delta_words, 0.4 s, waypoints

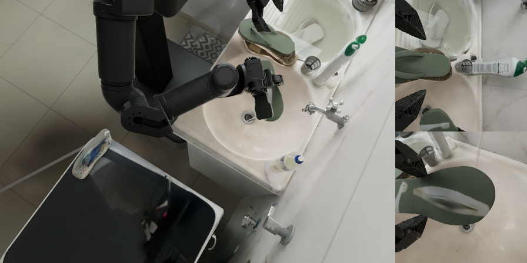R 265 902 417, 39 88 26, -90 43 -8, 71. L 303 839 635, 61 74 -29, -48 5 -88, 95. Camera 996, 1 96 26, 100 -1 0

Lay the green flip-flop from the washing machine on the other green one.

R right 1 near 2 tipaway 0 close 12 L left 22 down 6 near 50 tipaway 3 cw 19 tipright 8
